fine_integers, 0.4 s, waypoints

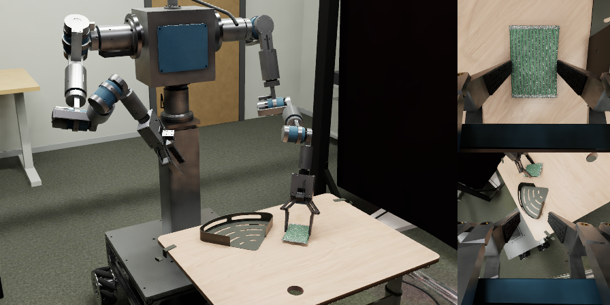R 472 -186 319, -9 54 -84, 80 -46 -38, 55. L 548 236 9, 25 -25 -93, -71 -70 0, 80. Camera 1914 -770 933, -83 44 -34, 47 88 0
47194,-18555,31882,-22872,-11974,-2332,5480,54794,23637,873,27305,-11465,5089,7958

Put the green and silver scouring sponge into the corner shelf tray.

47054,-18344,31673,-22833,-12065,-2310,5561,53663,22196,5851,26926,-12182,5056,7247
